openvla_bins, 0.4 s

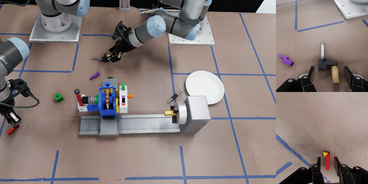R -492 121 770, -18 65 74, 79 54 -29, 32. L -143 -182 967, -73 27 63, 19 -81 56, 62. Camera 792, 5 -49 -87

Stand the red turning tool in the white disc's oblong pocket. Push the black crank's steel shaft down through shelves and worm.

127 130 131 128 128 128 93 125 129 131 128 128 128 179
